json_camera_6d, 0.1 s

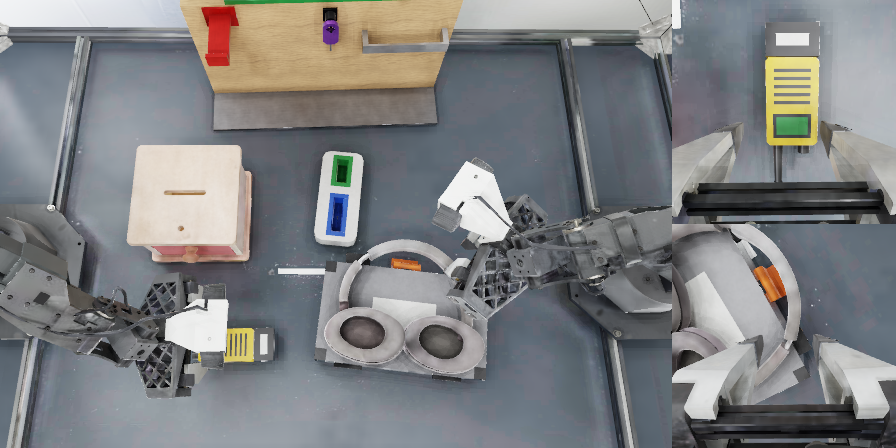R 161 45 676, -33 11 94, 57 -77 29, 40. L -184 158 715, 37 26 89, 3 96 -29, 62. Camera 792, 1 -30 -96
{"right": {"position": [0.161, 0.045, 0.676], "rotation": [-0.754, -0.628, -0.191, 0.569, -0.770, 0.287], "gripper": 0.040}, "left": {"position": [-0.184, 0.158, 0.715], "rotation": [0.929, -0.132, -0.345, 0.028, 0.956, -0.291], "gripper": 0.062}}

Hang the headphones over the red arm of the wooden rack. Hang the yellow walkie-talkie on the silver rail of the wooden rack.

{"right": {"position": [0.158, 0.046, 0.680], "rotation": [-0.743, -0.653, -0.148, 0.604, -0.749, 0.273], "gripper": 0.039}, "left": {"position": [-0.179, 0.163, 0.713], "rotation": [0.930, -0.133, -0.342, 0.027, 0.954, -0.298], "gripper": 0.062}}
